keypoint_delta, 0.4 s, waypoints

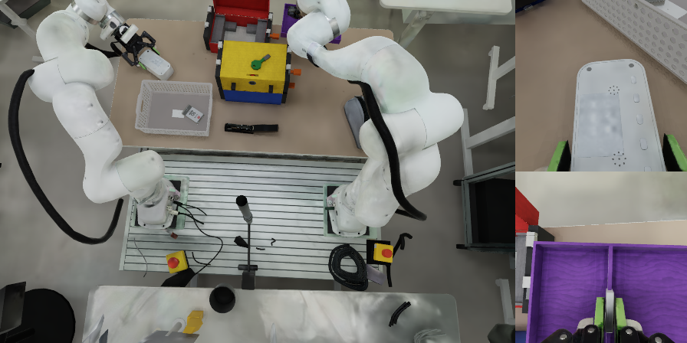R 170 936 780, 5 89 45, 99 0 -12, 8. L -450 1136 730, 63 61 -48, -60 0 -80, 80. Camera 1164, 0 98 22, 100 0 0

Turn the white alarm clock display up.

R500500500507500499492500501 L500501498526501534477501470
